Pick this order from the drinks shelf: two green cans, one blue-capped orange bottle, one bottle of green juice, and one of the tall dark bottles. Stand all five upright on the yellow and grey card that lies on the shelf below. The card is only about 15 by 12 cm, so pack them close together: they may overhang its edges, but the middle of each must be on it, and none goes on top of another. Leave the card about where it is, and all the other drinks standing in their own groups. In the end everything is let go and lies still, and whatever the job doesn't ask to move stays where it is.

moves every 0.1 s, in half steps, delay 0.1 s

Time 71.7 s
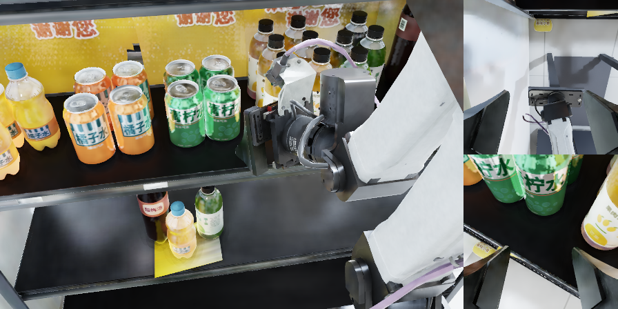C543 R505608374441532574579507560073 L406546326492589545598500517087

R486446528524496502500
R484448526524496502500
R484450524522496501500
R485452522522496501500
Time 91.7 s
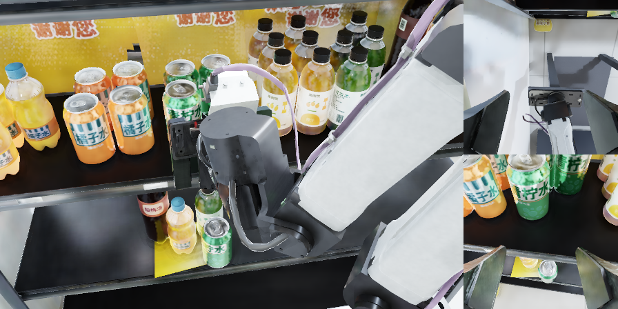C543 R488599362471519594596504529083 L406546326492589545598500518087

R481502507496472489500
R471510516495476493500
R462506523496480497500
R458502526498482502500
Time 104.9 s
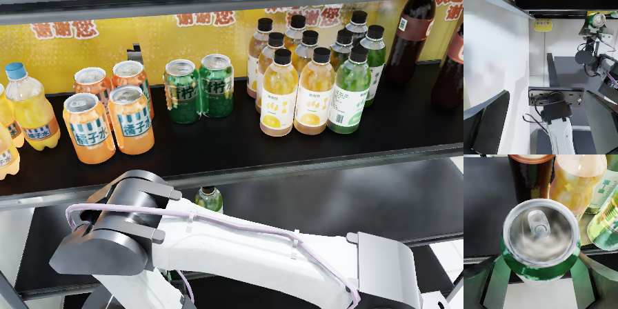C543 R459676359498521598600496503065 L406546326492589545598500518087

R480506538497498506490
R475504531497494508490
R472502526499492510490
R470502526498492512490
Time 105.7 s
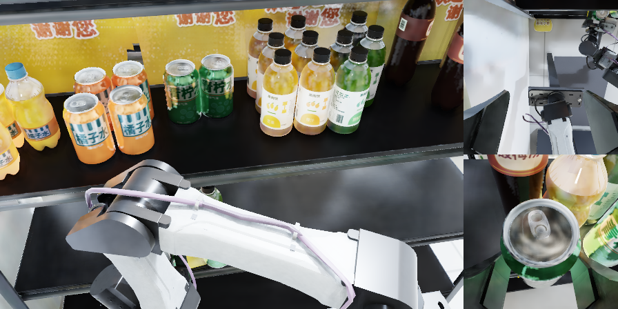C543 R461678366501522598600493500065 L406546326492589545598500518087

R474510510500492514490
R473510508500494514490
R473506508500494514490
R475506506498494512490
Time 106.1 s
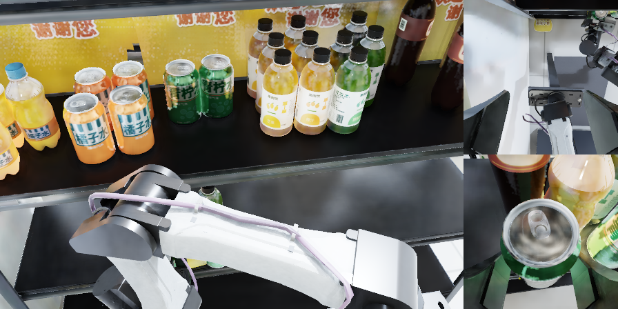C543 R460680367501521598600494501065 L406546326492589545598500518087

R481506505497494510490
R481506505497492510490
R481506505497492508490
R481506505497492510490
R481506503497494508490
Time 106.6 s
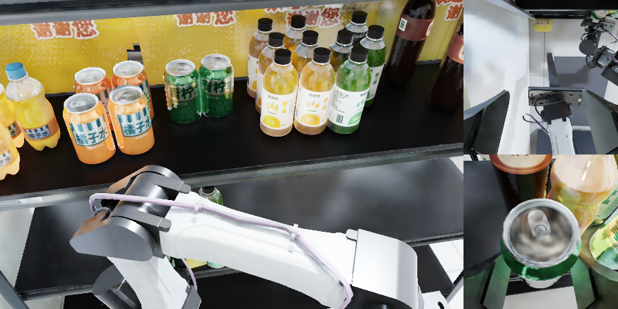C543 R460680367500521598600496501065 L406546326492589545598500518087

R484506502497494506490
R488504500497494504490
R492504497
R496504497
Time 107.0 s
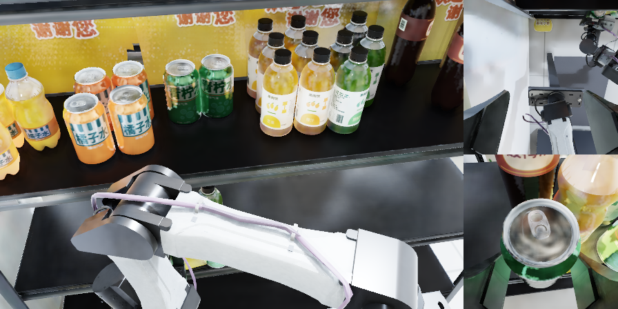C543 R458680368498522598600499503065 L406546326492589545598500518087

R499504496
R500504498
R500504498
R500504498
R502504498
R503504496
R502504498
R502504498
R502504498
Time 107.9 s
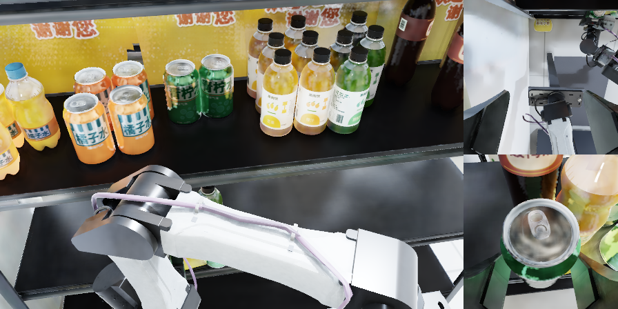C543 R457680368497522598600500504065 L406546326492589545598500518087

R502504498500500498520
R502504498500500498520
R502502498500500498518
hold
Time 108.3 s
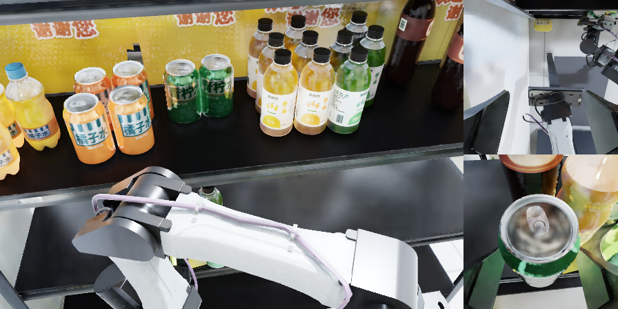C543 R458681368496522597600499504083 L406546326492589545598500518087

R500494500
R500494500
R500494502
R500494502
R502494502
R498492484
R497490467
R500490447
R496488433
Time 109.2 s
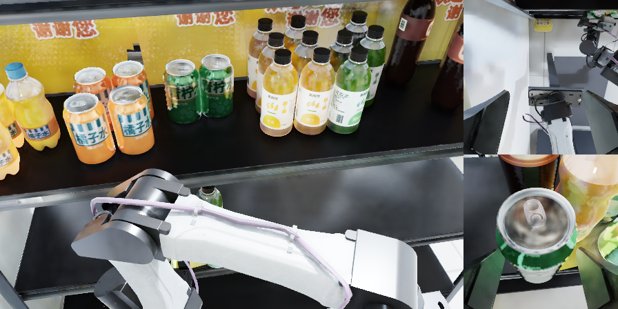C543 R458682366496522597600498504083 L406546326492589545598500518087

R495478441
R491468454503508507500
R493446465503510507500
R495432465503508507500
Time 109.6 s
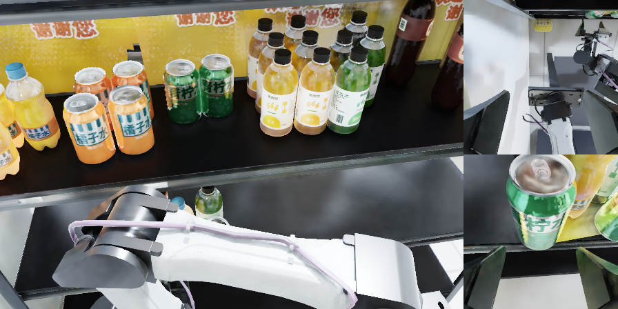C543 R458682355495523597600497506083 L406546326492589545598500518087

R498424469503506505500
R500428474504506503500
R502452484504506501500
R505468493504506501500
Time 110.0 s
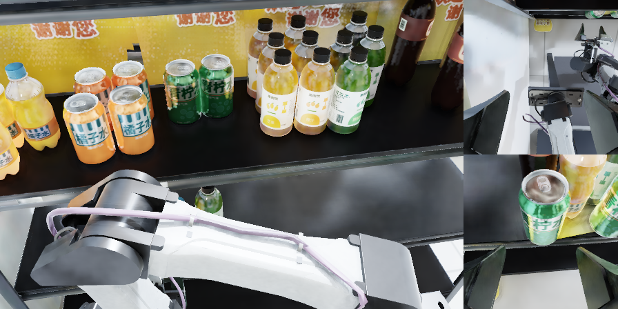C543 R457673351495523597600499505083 L406546326492589545598500518087

R508482497504506499500
R508484499
R504482499
R502480498
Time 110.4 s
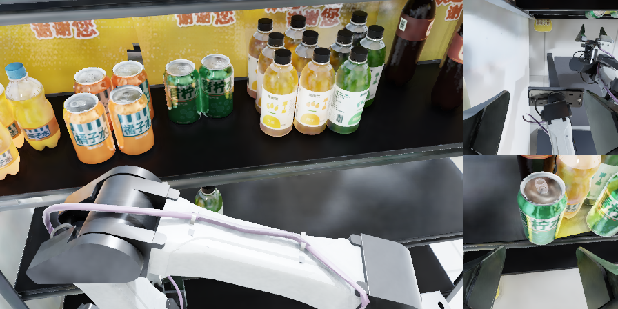C543 R458672350496523597600498504083 L406546326492589545598500518087

R498480500
R494482499
R496490499
hold
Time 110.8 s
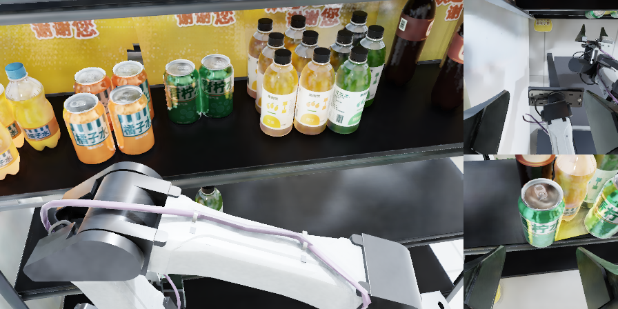C543 R457670350498522598600499503083 L406546326492589545598500518087

hold
hold
hold
hold
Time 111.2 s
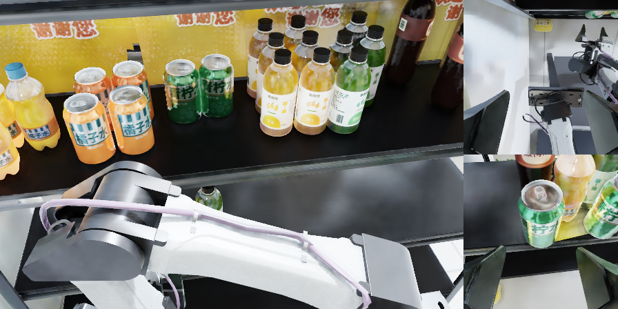C543 R457669350498521598600499502083 L406546326492589545598500518087

hold
hold
hold
hold
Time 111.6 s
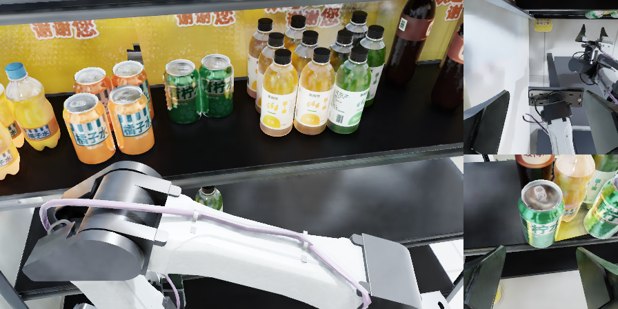C543 R458669350498521598600499502083 L406546326492589545598500518087

hold
hold
hold
hold
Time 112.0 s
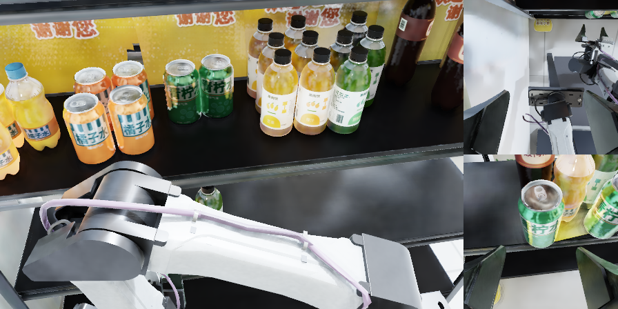C543 R458669350498521598600499502083 L406546326492589545598500518087

hold
hold
hold
hold
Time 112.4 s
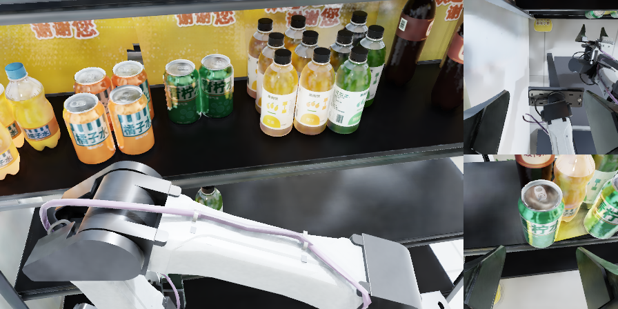C543 R458669350498521598600499502083 L406546326492589545598500518087

done
